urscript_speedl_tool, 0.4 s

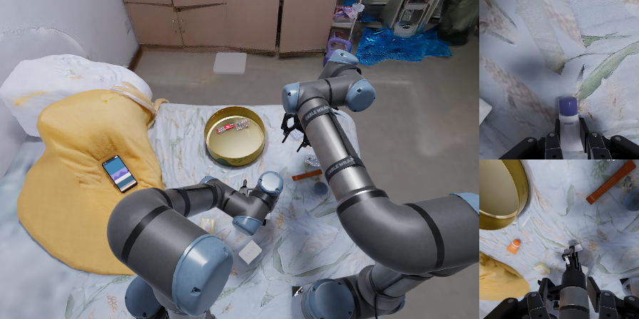R 173 786 562, -37 88 -30, 83 16 -54, 54. L 82 1052 422, -2 100 9, 15 -8 99, 27. Camera 1077, 0 84 54, 100 0 0

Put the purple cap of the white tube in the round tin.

speedl(in_tool([0.014, -0.030, 0.049, -0.09, -0.35, 0.25]), a=5) # right
rq_move(127) # right
speedl(in_tool([0.003, 0.024, -0.088, -0.18, -0.09, 0.56]), a=5) # left
rq_move(254) # left
